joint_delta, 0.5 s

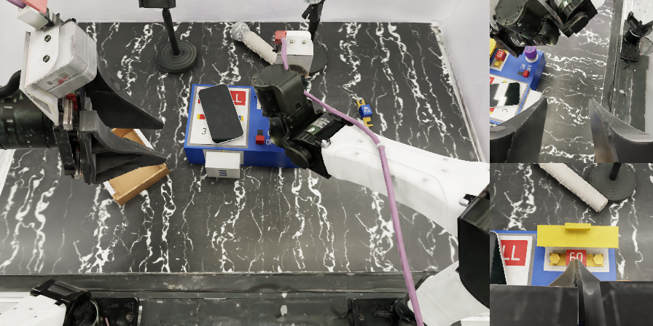R joints 40 100 65 5 39 21, 419 -72 165, 92 -4 -38, -5 -100 -1, 0. L joints -18 63 85 -56 56 27, 186 106 381, 18 -93 -31, -98 -20 3, 42. Camera -2 1 717, 42 0 -91, 0 -100 0

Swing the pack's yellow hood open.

R499508481515499513500 L500500500500500500501
